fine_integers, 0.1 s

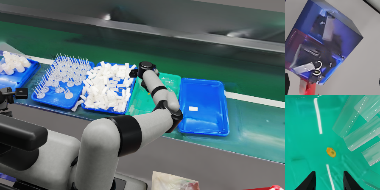R 535 -146 58, 0 0 -100, 100 -10 0, 27. L 176 371 187, 0 -1 -100, -82 -57 0, 89. Camera -69 -275 932, 53 15 -83, 27 -96 0
53466,-14634,5776,-23262,-21054,13,2734,17574,37075,18741,27785,-14541,77,8903

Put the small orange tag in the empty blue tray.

53522,-14309,5106,-23364,-21032,-46,2705,17553,37066,18749,27788,-14529,60,8903
